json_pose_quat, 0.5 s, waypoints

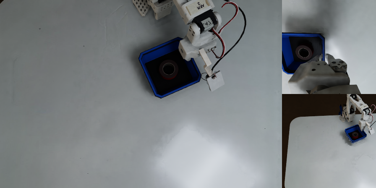R 157 80 66, 5 1 -100, -35 94 -1, 6. Camera 350 -40 688, -18 -1 -98, 7 100 -3
{"arm": {"position": [0.157, 0.080, 0.066], "rotation": [0.026, -0.180, 0.983, -0.001], "gripper": 0.006}}

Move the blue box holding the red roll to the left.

{"arm": {"position": [0.153, 0.143, 0.042], "rotation": [0.031, -0.317, 0.948, 0.007], "gripper": 0.000}}
